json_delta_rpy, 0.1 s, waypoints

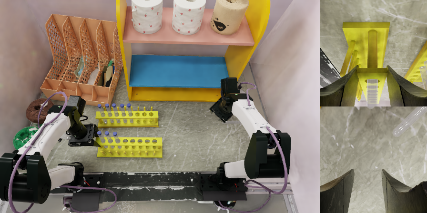R 288 -306 88, 40 -18 -90, -71 -69 -18, 38. L 162 234 78, -1 -13 -99, 100 -2 0, 37. Camera -187 2 942, 52 -4 -85, -2 -100 4

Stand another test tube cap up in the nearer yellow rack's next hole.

{"right": {"position": {"x": -10.0, "y": -79.2, "z": 3.8}, "rotation": {"roll": 0.6, "pitch": 12.5, "yaw": -22.1}}, "left": {"position": {"x": -0.3, "y": 0.1, "z": 0.4}, "rotation": {"roll": -0.1, "pitch": -0.4, "yaw": -0.3}, "grip": 0.20}}
